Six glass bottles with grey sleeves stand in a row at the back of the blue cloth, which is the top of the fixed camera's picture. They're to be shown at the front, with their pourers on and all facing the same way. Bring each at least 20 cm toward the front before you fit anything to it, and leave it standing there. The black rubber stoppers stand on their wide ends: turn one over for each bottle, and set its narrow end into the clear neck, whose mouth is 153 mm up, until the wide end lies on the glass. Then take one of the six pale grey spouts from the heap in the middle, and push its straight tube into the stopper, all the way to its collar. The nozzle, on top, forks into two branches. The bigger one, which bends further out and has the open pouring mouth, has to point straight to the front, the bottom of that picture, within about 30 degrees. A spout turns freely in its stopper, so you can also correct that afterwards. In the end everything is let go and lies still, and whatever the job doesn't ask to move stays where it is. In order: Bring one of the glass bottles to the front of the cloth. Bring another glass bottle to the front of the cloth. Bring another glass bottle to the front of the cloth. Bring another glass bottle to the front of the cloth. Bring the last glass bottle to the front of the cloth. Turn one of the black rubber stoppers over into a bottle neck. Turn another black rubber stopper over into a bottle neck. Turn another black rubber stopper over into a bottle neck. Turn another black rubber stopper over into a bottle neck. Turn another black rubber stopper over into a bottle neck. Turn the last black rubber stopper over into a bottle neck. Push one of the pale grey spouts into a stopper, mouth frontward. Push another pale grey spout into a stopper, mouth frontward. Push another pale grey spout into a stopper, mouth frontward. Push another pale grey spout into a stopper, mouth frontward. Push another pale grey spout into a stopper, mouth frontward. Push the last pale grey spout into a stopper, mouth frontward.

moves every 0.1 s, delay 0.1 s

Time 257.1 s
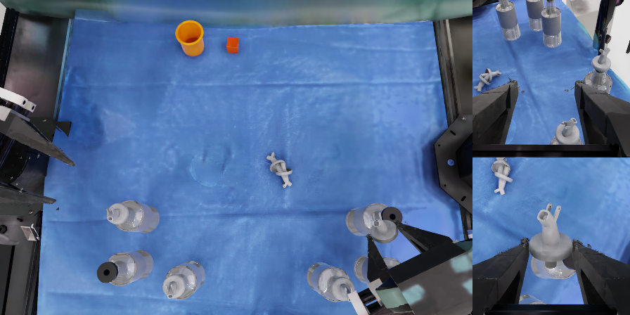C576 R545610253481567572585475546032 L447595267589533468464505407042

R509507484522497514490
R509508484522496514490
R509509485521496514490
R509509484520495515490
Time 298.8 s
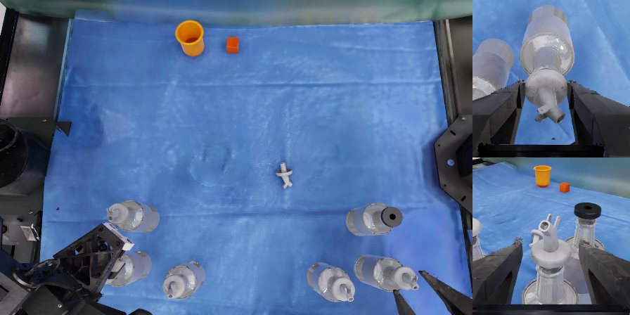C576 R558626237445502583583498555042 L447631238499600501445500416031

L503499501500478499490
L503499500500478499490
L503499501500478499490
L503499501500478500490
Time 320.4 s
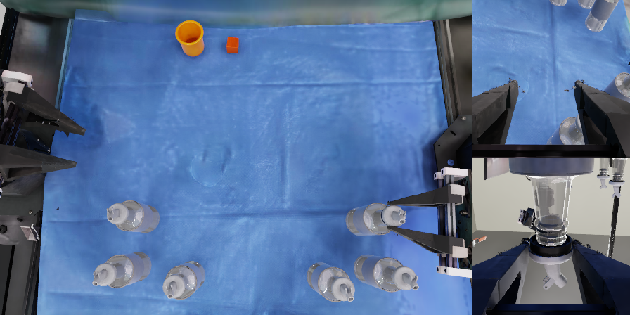C576 R554631260402518511489501401031 L447602280588546491500481402042

R500504501
R500502501
R501502501
R500502501
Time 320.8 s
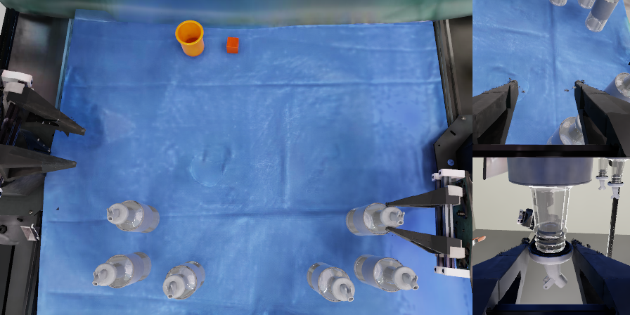C576 R554631260402517511489501401031 L447602280588546491500481402042

hold
R501502501
R501501501
R500500500
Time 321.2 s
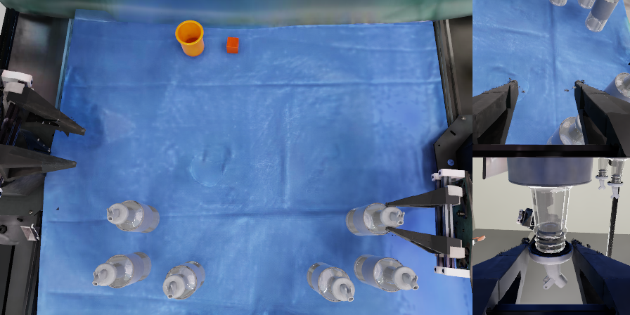C576 R554631260402517510490501401031 L447602280588546491500481402042

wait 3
R500499500500500500514
R500498499500500500513
R500497499500500500511
R500495498
R506485498499499502500
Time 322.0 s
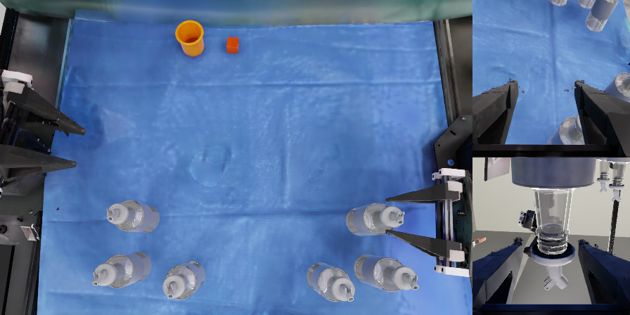C576 R554631260402518511489502401042 L447602280588546491500481402042

R512474496498499502500
R516465502494497503500
R516461507489496504500
R512463515485495506500
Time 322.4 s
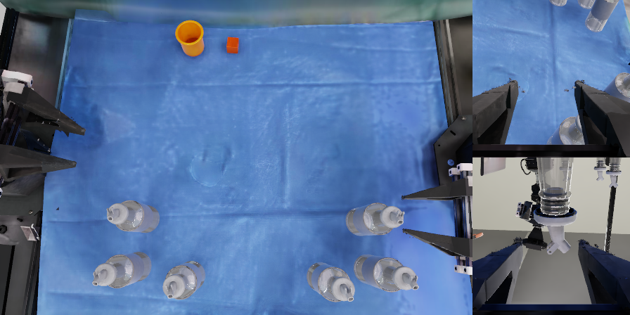C576 R559620261401516505494494400042 L447602280588546491500481402042

R508467521482494508500
R506467524481494510500
R505467524481495512500
R506463527483497514500
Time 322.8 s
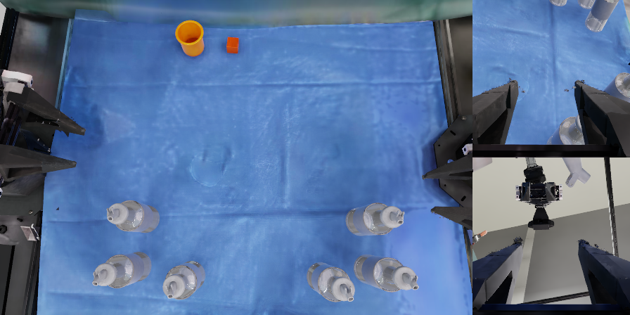C576 R562611268400508496502473404042 L447602280588546491500481402042

R507460529484499516500
R508454533488503518500
R509450536492507520500
R509449538499512518500
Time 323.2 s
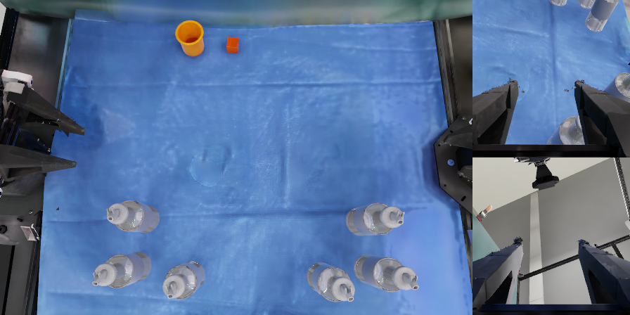C576 R564598279401489497507460409042 L447602280588546491500481402042

R510448537503515517500
R510449534507518514500
R509452531509519511500
R508456527511519508500
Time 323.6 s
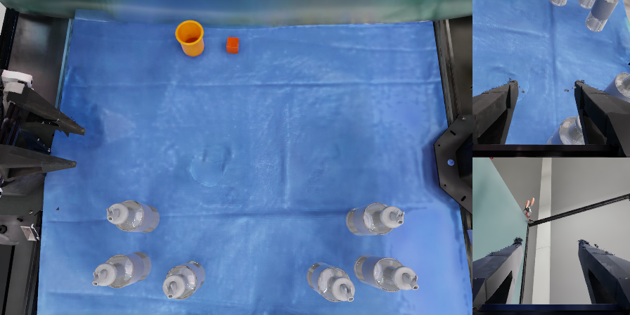C576 R566585291405473515495467406042 L447602280588546491500481402042

R508459527512520506500
R507461524513520504500
R506462523512519503500
R506463522512520502500
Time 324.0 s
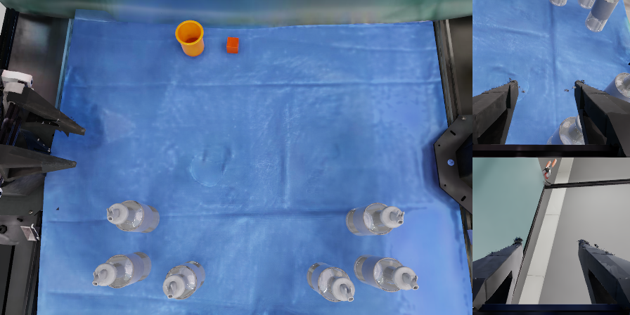C576 R569573302413465534471481406042 L447602280588546491500481402042

R506464523513521501500
R505464519513519500500
R506464521513520499500
R506464521513520498500
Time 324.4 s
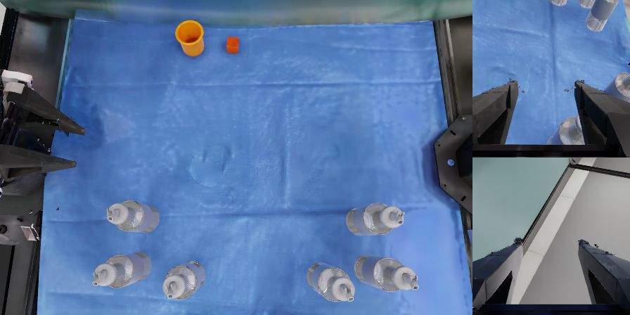C576 R571564310422461548449495414042 L447602280588546491500481402042

R505465521512520498500
R504471516510516498500
R503475512508512499500
R501482505505506500500
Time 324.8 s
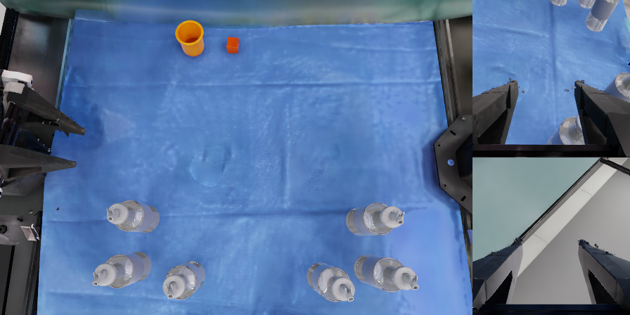C576 R573558315429458557436504423042 L447602280588546491500481402042

R500487503503504500500
R499489501
R499489500
R499490499
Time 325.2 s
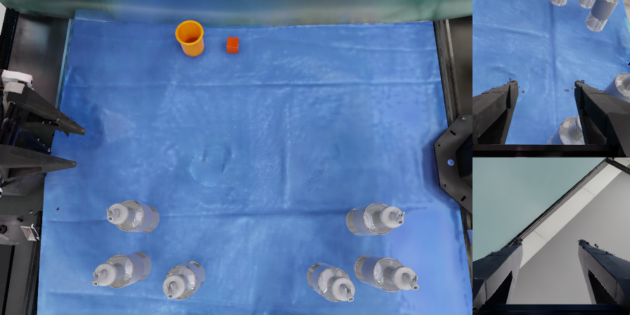C576 R573557316430458558434506425042 L447602280588546491500481402042

R499490499
R499493499
R499495499
R500498500
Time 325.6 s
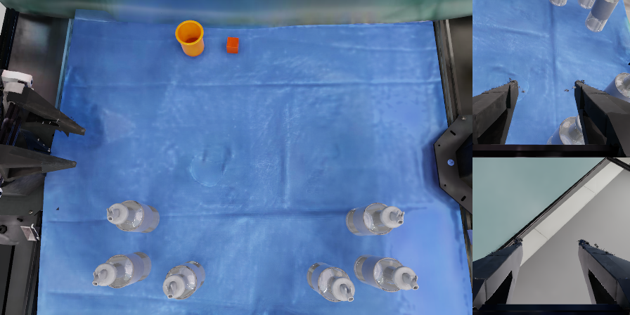C576 R573555316431457558434506426042 L447602280588546491500481402042

hold
hold
hold
hold
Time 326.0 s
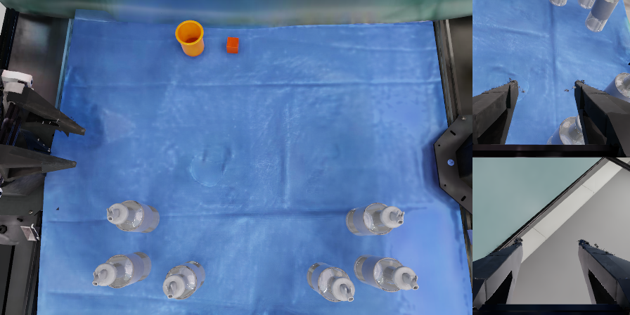C576 R573555316431457558434507425042 L447602280588546491500481402042

hold
hold
hold
hold
hold
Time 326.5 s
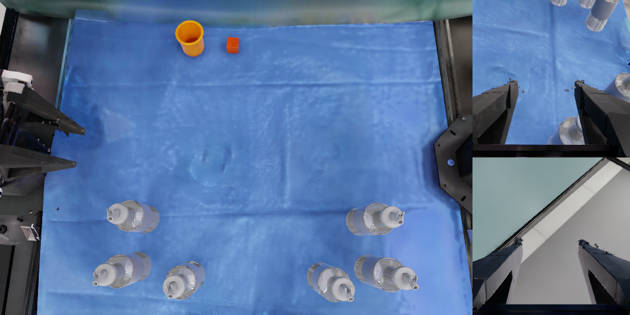C576 R573555316431457558434507426042 L447602280588546491500481402042

hold
hold
hold
hold
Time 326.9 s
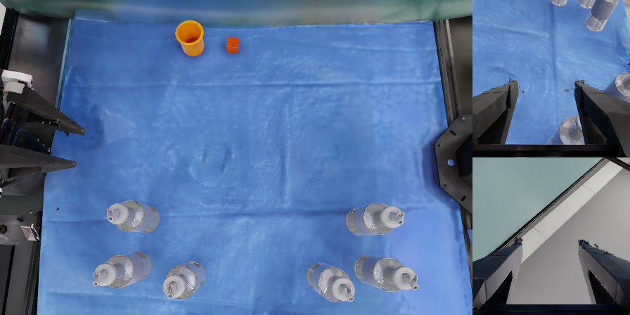C576 R573555316431457558434507426042 L447602280588546491500481402042

hold
hold
hold
hold
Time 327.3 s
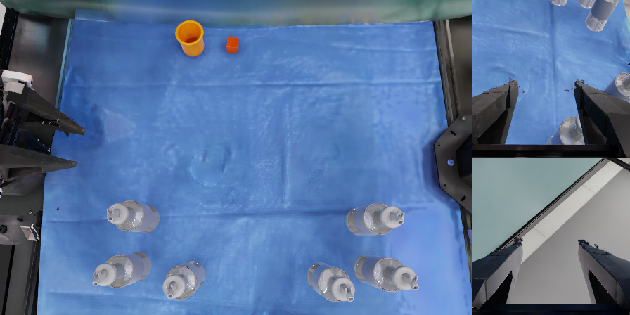C576 R573555316431457558434507426042 L447602280588546491500481402042

done
